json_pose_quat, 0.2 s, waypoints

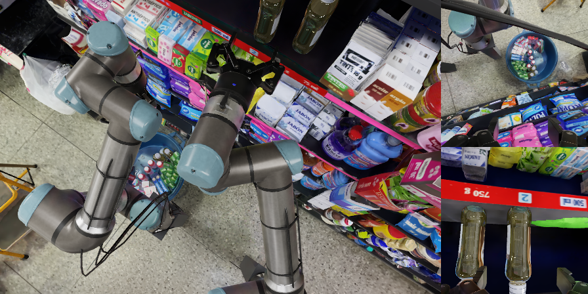R 484 169 1650, 96 20 -17, -21 98 0, 87. L 317 429 1351, 0 0 -100, 27 96 0, 64. Camera 142 32 2189, 20 13 -97, 55 -84 0
{"right": {"position": [0.484, 0.169, 1.650], "rotation": [0.639, -0.080, 0.762, 0.067], "gripper": 0.087}, "left": {"position": [0.317, 0.429, 1.351], "rotation": [0.000, 0.138, 0.990, -0.002], "gripper": 0.064}}

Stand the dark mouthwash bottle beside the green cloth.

{"done": true}
